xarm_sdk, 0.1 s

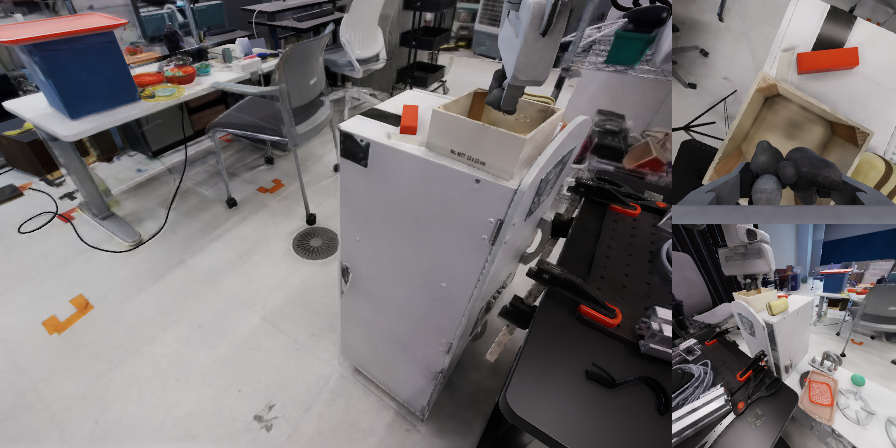R 484 47 86, -2 0 -100, 41 -91 0, 47. Camera 360 537 239, 50 -57 -65, -75 -66 -1
arm.set_servo_cartesian([484.3, 47.3, 86.5, -179.7, 0.9, 24.1])
arm.set_gripper_position(511)

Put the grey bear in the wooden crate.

arm.set_servo_cartesian([489.0, 45.8, 70.9, -179.5, 0.5, 24.0])
arm.set_gripper_position(463)
